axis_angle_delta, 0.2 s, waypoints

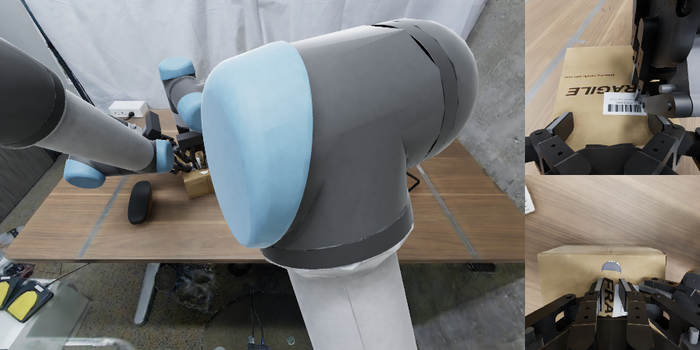R 558 211 105, 0 -1 -100, -38 92 0, 19. L 581 262 96, 25 -66 -70, -93 -36 0, 85. Camera 10 24 622, 69 0 -72, -1 -100 -1

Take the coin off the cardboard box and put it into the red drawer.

right position: -0.4 -0.2 0.1; rotation: -0.34 0.90 0.26 0.1; gripper: 1.9
left position: 0.0 0.0 0.0; gripper: 8.5
